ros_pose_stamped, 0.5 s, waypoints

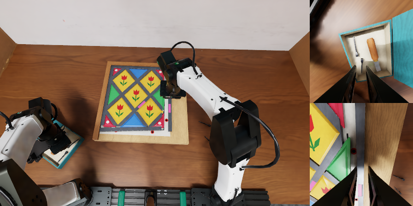R 402 -78 94, 18 -1 -98, -3 -100 1, 23. L 185 359 61, -10 10 -99, 71 71 0, 20. Camera 48 -1 751, 43 -1 -90, 1 -100 2
right_pose: {position: {x: 0.4020, y: -0.0782, z: 0.0936}, orientation: {x: 0.996, y: -0.013, z: 0.090, w: 0.006}}
right_gripper: {position: 0.0226}
left_pose: {position: {x: 0.1846, y: 0.3591, z: 0.0613}, orientation: {x: -0.382, y: -0.921, z: -0.026, w: 0.065}}
left_gripper: {position: 0.0198}

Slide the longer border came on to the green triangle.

right_pose: {position: {x: 0.3971, y: -0.0756, z: 0.0989}, orientation: {x: 0.996, y: -0.013, z: 0.084, w: 0.001}}
right_gripper: {position: 0.0238}
left_pose: {position: {x: 0.1845, y: 0.3591, z: 0.0612}, orientation: {x: -0.382, y: -0.921, z: -0.026, w: 0.065}}
left_gripper: {position: 0.0202}
